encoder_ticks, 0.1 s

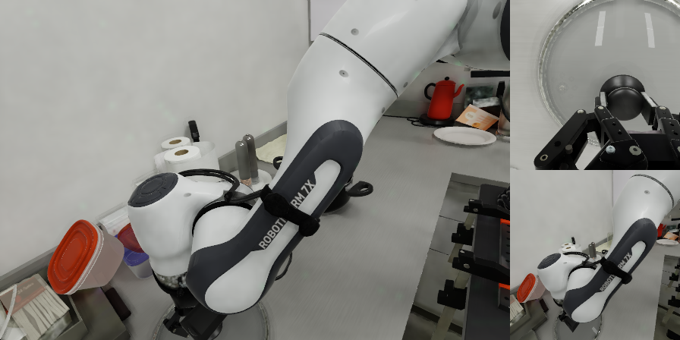R joints 39 62 0 -76 -10 137 46, 570 447 48, 5 -7 -100, 0 100 -7, 44. Camera 250 595 549, 60 -65 -46, -77 -63 -11
2491,2750,2047,1186,1940,3610,2570,44

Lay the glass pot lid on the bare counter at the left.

2494,2748,2043,1190,1937,3602,2574,10
